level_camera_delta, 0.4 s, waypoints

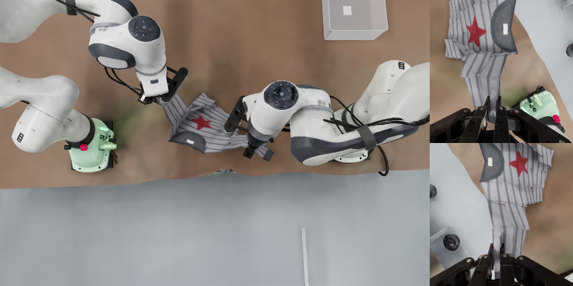R 107 989 171, -8 99 -14, 45 17 88, 12. L -206 999 338, -12 98 -14, -48 -18 -86, 12. Camera 1303, -1 98 18, 100 1 0

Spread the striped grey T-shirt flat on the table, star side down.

R548428514499482502488 L509417462501475499488
